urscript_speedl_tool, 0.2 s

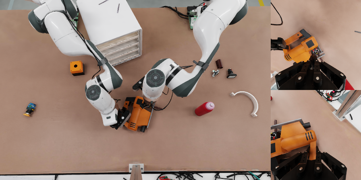R -77 965 142, 31 92 -22, -58 0 -82, 25. L 70 890 240, 1 100 1, 73 -1 68, 10. Camera 1010, -1 94 34, 100 1 0

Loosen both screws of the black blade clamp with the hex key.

speedl(in_tool([0.000, 0.000, 0.000, 0.00, 0.00, 0.00]), a=5) # right
rq_move(255) # right
speedl(in_tool([-0.002, 0.002, 0.014, 0.00, 0.00, 0.00]), a=5) # left
rq_move(255) # left
